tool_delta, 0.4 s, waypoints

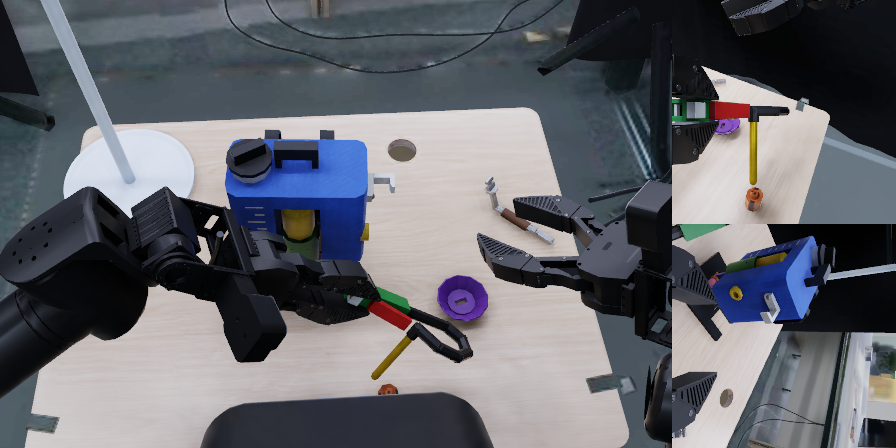R 194 666 420, -64 44 63, 70 1 71, 64. L 30 698 343, 77 62 15, -54 75 -37, 20. Camera 906, 0 84 54, 100 0 0

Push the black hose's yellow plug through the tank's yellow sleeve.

R487409538514488460471 L501517445491478551480
